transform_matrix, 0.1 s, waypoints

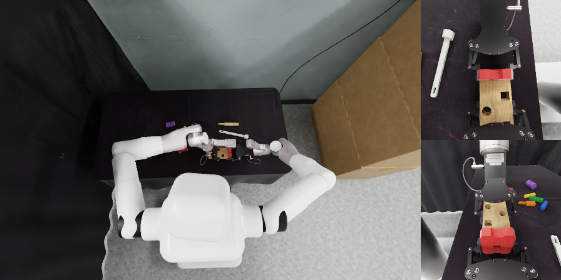R 348 -162 62, 3 94 -34, 100 -3 0, 60. L 350 -90 69, -1 -41 -91, -100 2 -1, 58. Camera 19 -23 1189, 35 -2 -94, -4 -100 1
right matrix: 0.009 1.000 0.028 0.348 0.343 -0.029 0.939 -0.162 0.939 0.001 -0.343 0.062; gripper: 0.060
left matrix: -0.023 -1.000 -0.005 0.350 -0.910 0.023 -0.415 -0.090 0.415 -0.005 -0.910 0.069; gripper: 0.058

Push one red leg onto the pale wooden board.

right matrix: 0.002 1.000 0.029 0.347 0.339 -0.028 0.940 -0.162 0.941 0.008 -0.339 0.062; gripper: 0.019
left matrix: -0.024 -1.000 -0.008 0.349 -0.909 0.025 -0.416 -0.090 0.416 -0.003 -0.909 0.069; gripper: 0.071
